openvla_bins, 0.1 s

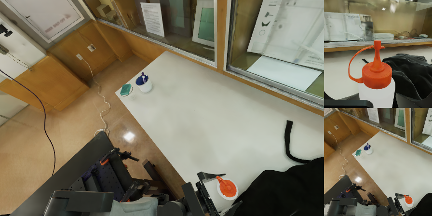R 216 256 403, 89 -45 -4, 33 70 -63, 74. Camera 617, -33 -52 -79

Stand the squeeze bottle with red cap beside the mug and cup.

128 128 128 128 128 128 255
